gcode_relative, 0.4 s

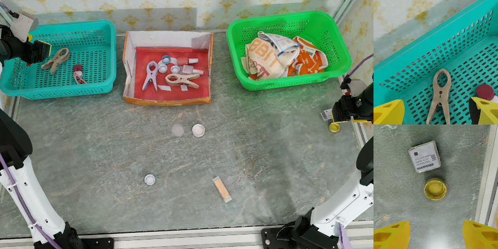R 324 -494 83, -1 1 -100, -4 -100 -1, 48. L 612 437 150, 71 -26 -65, -46 -87 -16, 58. Camera 1 -2 858, 39 -1 -92, -6 -100 -1

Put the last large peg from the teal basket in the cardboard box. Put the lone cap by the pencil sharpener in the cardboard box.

T1 G91 G1 X-0.9 Y2.6 Z-30.4 A-0.2 B0.1 C0.4 S48.3
T2 G91 G1 X12.5 Y4.0 Z-48.4 A-0.2 B3.0 C2.5 S59.0
